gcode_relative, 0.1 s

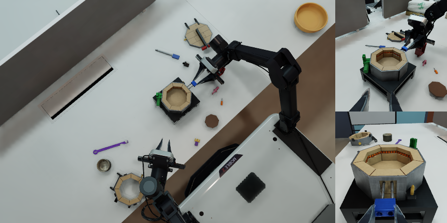R 406 -137 101, 5 98 -18, 100 -5 -2, 23. L 292 155 227, 58 -79 -21, -81 -59 -2, 24. Camera 204 200 1200, 17 -13 -98, -69 -73 -2

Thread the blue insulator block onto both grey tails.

T1 G91 G1 X-0.1 Y0.7 Z-0.4 A0.0 B0.1 C0.3 S12.9
T2 G91 G1 X0.0 Y0.0 Z0.0 A0.0 B0.0 C0.0 S24.3
